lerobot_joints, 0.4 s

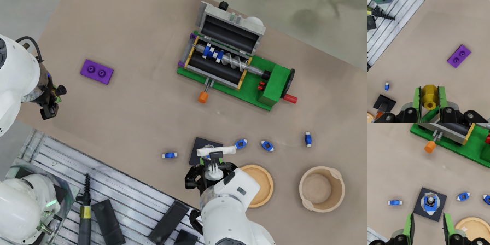R joints 51 -30 1 -146 -17 143 33, 327 -36 238, 45 27 -85, 52 -86 0, 38. L joints 0 -44 -6 -129 -5 85 -139, 303 356 344, 0 0 -100, 72 70 0, 23. Camera 275 16 1325, 10 5 -99, 44 -90 0
{"right_j1.pos": 51.3, "right_j2.pos": -30.3, "right_j3.pos": 0.8, "right_j4.pos": -146.1, "right_j5.pos": -17.5, "right_j6.pos": 143.3, "right_j7.pos": 33.2, "right_grip.pos": 44, "left_j1.pos": -0.5, "left_j2.pos": -44.4, "left_j3.pos": -5.6, "left_j4.pos": -128.9, "left_j5.pos": -4.5, "left_j6.pos": 85.4, "left_j7.pos": -139.4, "left_grip.pos": 26}

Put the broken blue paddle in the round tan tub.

{"right_j1.pos": 50.5, "right_j2.pos": -29.9, "right_j3.pos": 0.6, "right_j4.pos": -147.3, "right_j5.pos": -18.3, "right_j6.pos": 146.1, "right_j7.pos": 33.5, "right_grip.pos": 43, "left_j1.pos": -0.5, "left_j2.pos": -44.4, "left_j3.pos": -5.6, "left_j4.pos": -128.9, "left_j5.pos": -4.5, "left_j6.pos": 85.4, "left_j7.pos": -139.4, "left_grip.pos": 0}
